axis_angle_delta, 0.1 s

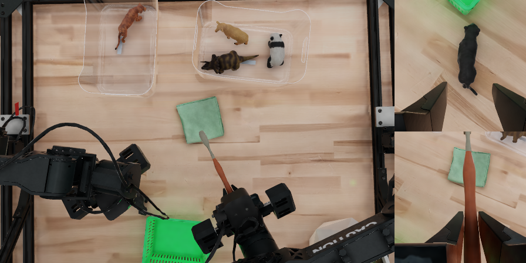R -97 -53 186, 55 26 -79, 42 -91 0, 13. L -92 184 100, -28 -19 -94, -58 82 1, 41. Camera 0 2 870, 4 1 -100, -2 -100 -1

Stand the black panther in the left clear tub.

right position: 0.0 0.0 0.0; gripper: 0.0
left position: -0.3 -0.2 -1.5; rotation: -0.18 0.03 -0.98 0.5; gripper: 4.1
